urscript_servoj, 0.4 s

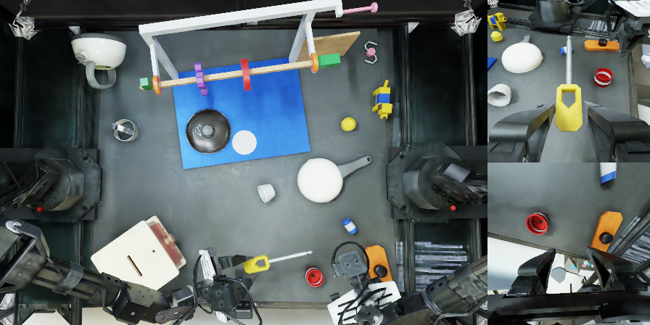R joints 49 4 30 0 56 121, -258 -261 65, 0 -1 -100, 33 -94 1, 63. L joints -37 19 19 87 45 -119, -190 -21 113, 23 -85 -48, -96 -27 2, 31. Camera 3 -10 870, 6 1 -100, 0 -100 -1
servoj([0.8538, 0.0623, 0.5167, -0.0018, 0.9809, 2.1080]) # right
rq_move(0) # right
servoj([-0.6533, 0.3348, 0.3239, 1.5163, 0.7776, -2.0751]) # left
rq_move(129) # left

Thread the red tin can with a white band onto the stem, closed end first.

servoj([0.7861, 0.0837, 0.4644, 0.0004, 0.9993, 2.0449]) # right
servoj([-0.7430, 0.2527, 0.5403, 1.8594, 0.9772, -2.3906]) # left
rq_move(172) # left
